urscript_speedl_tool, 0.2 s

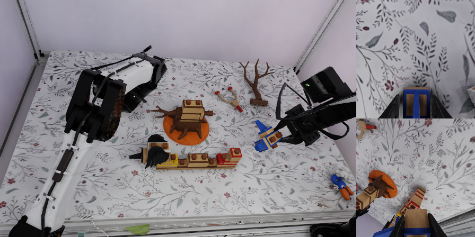R 377 535 416, -31 92 22, 54 36 -76, 31. L -97 684 599, -46 87 21, 43 1 90, 41. Camera 699, 12 77 63, 99 -15 0

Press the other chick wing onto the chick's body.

speedl(in_tool([0.000, 0.000, 0.000, 0.00, 0.00, 0.00]), a=5) # right
rq_move(206) # right
speedl(in_tool([0.000, 0.000, 0.000, 0.00, 0.00, 0.00]), a=5) # left
rq_move(147) # left
